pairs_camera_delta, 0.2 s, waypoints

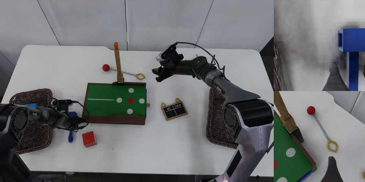R 96 -105 851, -57 -10 81, 65 -66 38, 49. L -307 151 901, -3 26 96, 100 -7 5, 40. Camera 884, 1 -48 -88

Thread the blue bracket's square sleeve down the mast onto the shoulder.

R: position x=+0 y=+1 z=+0 rotation rx=-0.4 ry=+0.0 rz=-0.6 grip=+1 | L: position x=+0 y=-4 z=+0 rotation rx=+0.1 ry=-0.2 rz=-0.6 grip=-40
